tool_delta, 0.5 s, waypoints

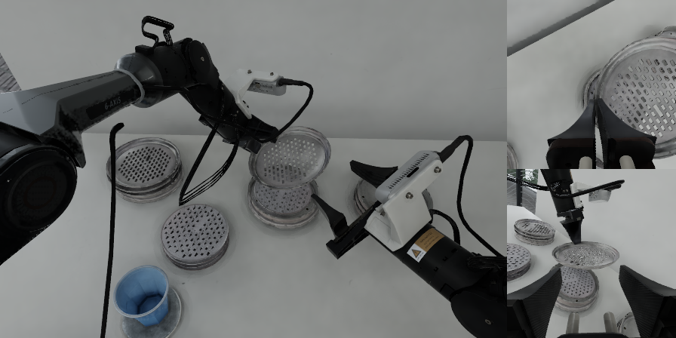R 141 339 302, -53 14 84, 75 -38 54, 75. L 9 377 433, 45 85 26, 79 -24 -57, 2. Camera 496, 2 71 70, 100 -3 0

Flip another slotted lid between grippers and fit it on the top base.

R495496500503499637501 L510505495498504500498
